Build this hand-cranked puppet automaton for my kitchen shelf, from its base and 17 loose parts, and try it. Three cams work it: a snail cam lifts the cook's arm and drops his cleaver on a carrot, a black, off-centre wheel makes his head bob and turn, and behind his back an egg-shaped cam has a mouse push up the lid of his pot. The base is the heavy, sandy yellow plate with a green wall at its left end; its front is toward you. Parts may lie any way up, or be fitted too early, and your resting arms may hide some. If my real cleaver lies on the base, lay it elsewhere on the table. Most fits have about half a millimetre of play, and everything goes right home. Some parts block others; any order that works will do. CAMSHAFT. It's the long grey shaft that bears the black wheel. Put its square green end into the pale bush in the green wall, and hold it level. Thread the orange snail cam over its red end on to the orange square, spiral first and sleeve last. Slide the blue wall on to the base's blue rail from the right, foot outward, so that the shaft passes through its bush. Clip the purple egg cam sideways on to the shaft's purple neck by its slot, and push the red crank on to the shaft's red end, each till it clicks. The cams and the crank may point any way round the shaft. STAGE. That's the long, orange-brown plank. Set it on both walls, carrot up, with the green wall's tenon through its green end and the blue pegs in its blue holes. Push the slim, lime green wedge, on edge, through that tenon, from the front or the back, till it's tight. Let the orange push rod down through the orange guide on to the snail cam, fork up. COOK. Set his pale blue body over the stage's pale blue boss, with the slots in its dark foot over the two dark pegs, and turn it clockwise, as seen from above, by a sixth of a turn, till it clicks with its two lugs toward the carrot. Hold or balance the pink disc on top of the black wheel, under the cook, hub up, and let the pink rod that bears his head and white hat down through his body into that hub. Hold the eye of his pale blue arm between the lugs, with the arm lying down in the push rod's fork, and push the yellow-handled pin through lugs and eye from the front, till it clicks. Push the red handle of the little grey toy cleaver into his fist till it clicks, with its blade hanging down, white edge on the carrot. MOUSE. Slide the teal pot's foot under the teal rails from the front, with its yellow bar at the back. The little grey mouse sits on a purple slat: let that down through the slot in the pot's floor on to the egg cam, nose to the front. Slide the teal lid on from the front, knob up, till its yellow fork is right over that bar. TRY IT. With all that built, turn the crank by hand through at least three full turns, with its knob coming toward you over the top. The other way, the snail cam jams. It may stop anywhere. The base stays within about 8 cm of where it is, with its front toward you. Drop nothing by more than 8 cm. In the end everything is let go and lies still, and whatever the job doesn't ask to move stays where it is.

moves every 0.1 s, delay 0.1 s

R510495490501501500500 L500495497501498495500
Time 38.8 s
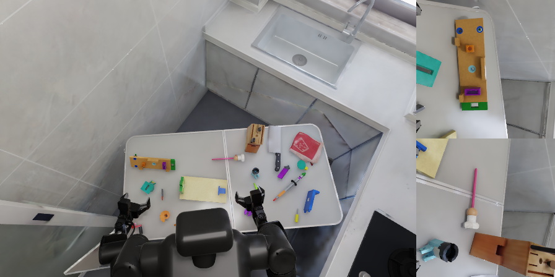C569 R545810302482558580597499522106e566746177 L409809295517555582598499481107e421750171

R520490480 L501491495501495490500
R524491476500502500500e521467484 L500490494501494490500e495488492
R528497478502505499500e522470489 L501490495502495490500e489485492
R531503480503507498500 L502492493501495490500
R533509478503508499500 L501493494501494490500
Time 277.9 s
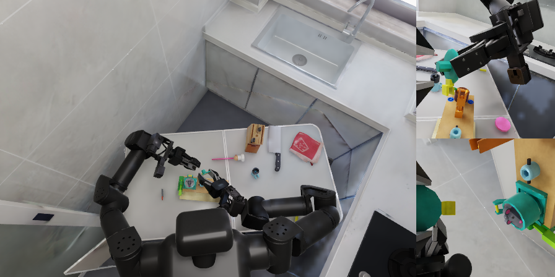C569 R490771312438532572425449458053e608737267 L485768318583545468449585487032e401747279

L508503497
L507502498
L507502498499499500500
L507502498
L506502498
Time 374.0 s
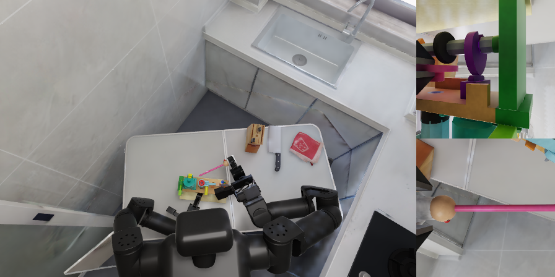C569 R522774327475553581463418543041e610734266 L487820299540502592503400501008e415765265

R484482489514487497490e509496485
R485482489513488497490e509495485
R486482490513488496490
R485481491514488496490
R485483490514489495490
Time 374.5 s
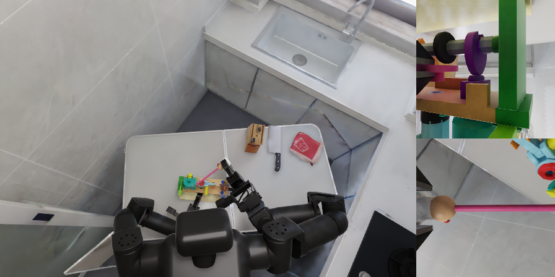C569 R514764321458534584451413511041e613731261 L487820299540502592503400501008e415765265

R485483491514489494490
R485484492514489493490
R486484493515489493490
R486484492515489493490
R486485492514489493490
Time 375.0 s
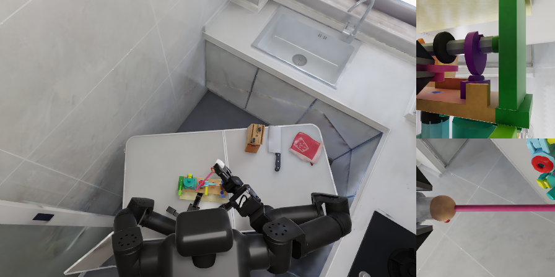C569 R506756316444518581443421478041e615729260 L487820299540502592503400501008e415765265

R486485493515490492490
R487486493515491491490
R488487494515492491490
R489487494515492491490
R489487495515492491490
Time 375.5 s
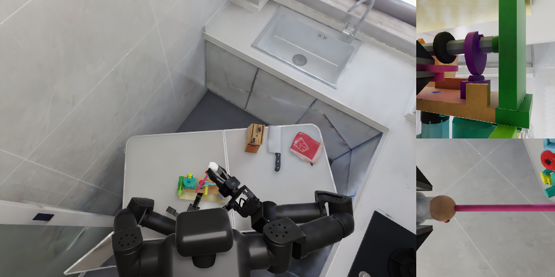C569 R499750312432507573439439450041e616726261 L487820299540502592503400501008e415765265

R489487495516492491490
R489487495516493490490
R490489495516494490490
R490489496516495490490
R491490496515495489490
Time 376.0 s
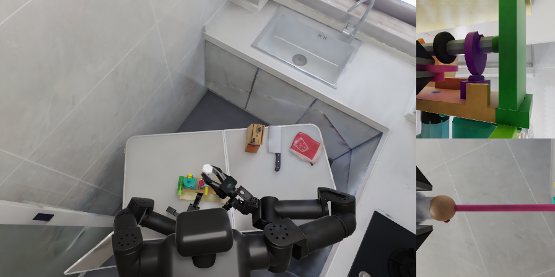C569 R493745308424501565438467429041e617723262 L487820299540502592503400501008e415765265

R491490496516495489490e501497499
R492490496516495490490e501498498
R493495496511497493490
R494498496506498496490
R494500496504499498490
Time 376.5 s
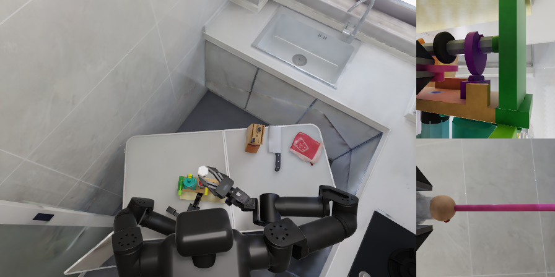C569 R490744306420500560440492420041e616722262 L487820299540502592503400501008e415765265

R494499496504499498490
R493500496504499498490
R493500496504498498490
R496500497
hold
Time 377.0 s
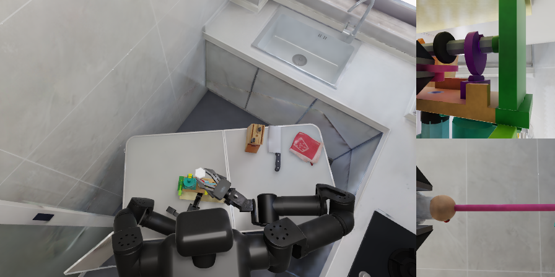C569 R487744305419499558442499419041e615724264 L487820299540502592503400501008e415765265

hold
hold
R502500500501500501490
R504501499501500502490
R504502499
R505503499500500501490
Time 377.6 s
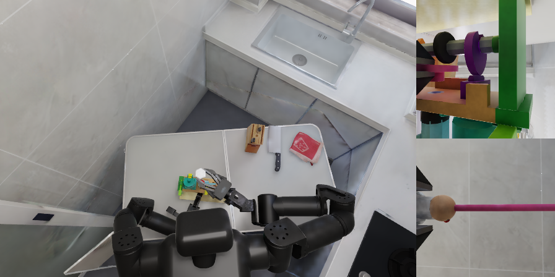C569 R488744304419497558442499419041e616724263 L487820299540502592503400501008e415765265

R506502499501500502490
R505503500
R502505500
R500506500
R500507499
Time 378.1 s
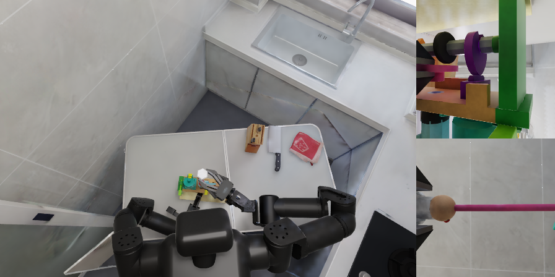C569 R490745304419495558442499419041e616724262 L487820299540502592503400501008e415765265

R500505499
R500505500
R499505500
R499505499
R500505499
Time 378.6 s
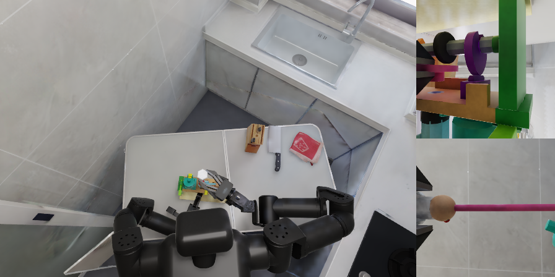C569 R490748304419495558442499419041e616725262 L487820299540502592503400501008e415765265

R500506500
R500507500
R500508500
R500508500
R500507500
